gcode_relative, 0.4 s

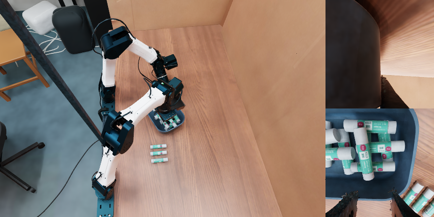R 295 58 123, 3 5 -100, 44 -90 -4, 33. L 342 208 58, 28 -70 -66, 87 47 -13, 4. Camera 242 -423 1034, 5 50 -87, 99 -10 -1

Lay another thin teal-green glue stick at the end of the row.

T1 G91 G1 X2.5 Y15.3 Z-37.8 A0.8 B-1.6 C2.3 S33.7
T2 G91 G1 X0.0 Y0.0 Z-0.4 A0.0 B0.0 C0.0 S0.0
